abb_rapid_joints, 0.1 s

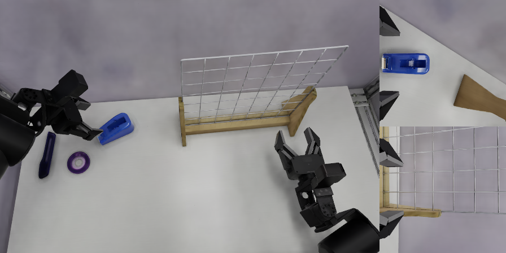R joints 34 -33 10 -117 -22 -14 -23, 380 -273 139, 100 0 -9, 0 -100 0, 70. L joints -40 58 -43 -101 16 45 -58, 486 266 130, 20 -46 -86, -92 -39 0, 85. Camera 161 35 816, 37 -4 -93, -12 -99 0
T_ROB_R: MoveAbsJ [33.8,-33.3,10.0,-116.8,-22.3,-14.2,-23.1], vmax, fine, tool0;
T_ROB_R: g_MoveTo 69.7;
T_ROB_L: MoveAbsJ [-39.6,57.9,-43.2,-100.9,16.5,45.4,-57.6], vmax, fine, tool0;
T_ROB_L: g_MoveTo 84.7;

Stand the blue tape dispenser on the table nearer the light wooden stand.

T_ROB_R: g_MoveTo 70.4;
T_ROB_L: MoveAbsJ [-39.4,56.5,-43.9,-99.5,15.7,44.7,-56.9], vmax, fine, tool0;
T_ROB_L: g_MoveTo 84.6;
